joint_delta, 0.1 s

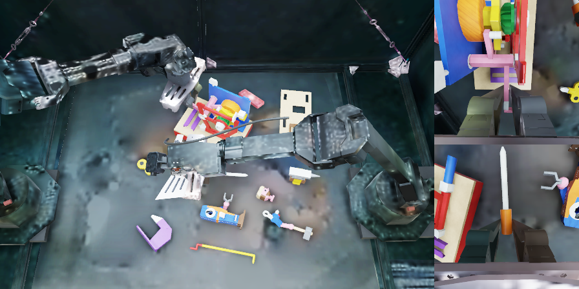R joints -3 39 -21 -14 86 9, 70 -5 52, 23 -25 -94, -96 12 -27, 15. L joints 30 28 -14 -3 72 -121, 238 35 111, -2 -8 -100, -88 47 -2, 6. Camera -313 -21 961, 45 -1 -89, -1 -100 1

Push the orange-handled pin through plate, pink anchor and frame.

R523434531450479451485 L500500500500500500497
